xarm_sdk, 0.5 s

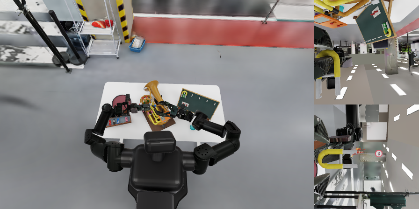R 420 30 307, 25 97 5, 97 -25 0, 61. L 431 64 278, 14 -99 -2, -4 -3 100, 14. Camera -147 -10 1415, 47 3 -88, 5 -100 -1
right.set_servo_cartesian([420.2, 30.2, 307.4, -2.7, -87.2, -101.7])
right.set_gripper_position(540)
left.set_servo_cartesian([431.2, 64.5, 278.5, 91.1, -2.7, 8.0])
left.set_gripper_position(123)

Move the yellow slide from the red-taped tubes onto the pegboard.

right.set_servo_cartesian([420.1, 30.1, 307.3, -2.6, -87.2, -101.8])
right.set_gripper_position(533)
left.set_servo_cartesian([430.2, 63.1, 277.4, 91.1, -2.5, 7.9])
left.set_gripper_position(0)
